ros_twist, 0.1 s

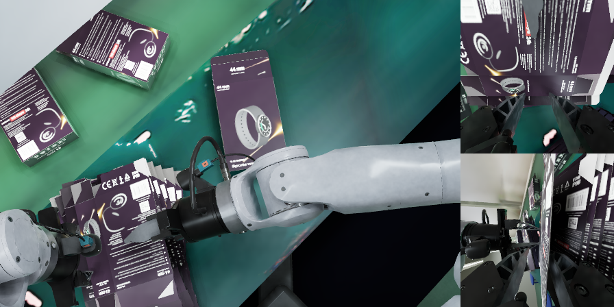R 340 40 89, 44 81 -38, -18 -34 -92, 26. L 381 121 54, -10 -18 -98, -88 48 0, 40. Camera 171 9 983, 18 -18 -97, -70 -71 0

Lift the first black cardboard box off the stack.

right_twist: {linear: {x: 0.011, y: -0.001, z: 0.002}, angular: {x: 0.08, y: 0.00, z: 0.01}}
right_gripper: {position: 0.019}
left_twist: {linear: {x: 0.018, y: 0.030, z: 0.046}, angular: {x: 0.00, y: 0.00, z: 0.00}}
left_gripper: {position: 0.040}
